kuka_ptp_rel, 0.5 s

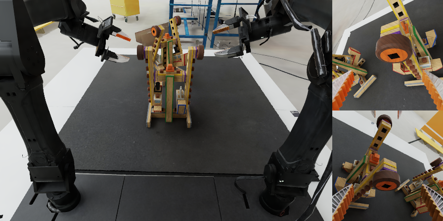R joints 1 98 98 -64 -63 -98, 379 -159 353, 27 88 -40, 84 -1 55, 82. L joints 4 101 96 -58 59 93, 401 159 320, 27 -85 -45, -87 -1 -49, 81. Camera -218 11 557, 77 0 -64, 1 -100 1

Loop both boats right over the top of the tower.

R: PTP_REL {A1 -0.02, A2 0.18, A3 0.07, A4 -0.07, A5 0.05, A6 -0.13}
R: GRIP(81.1)
L: PTP_REL {A1 -0.04, A2 -0.14, A3 -0.04, A4 -0.03, A5 -0.01, A6 -0.02}
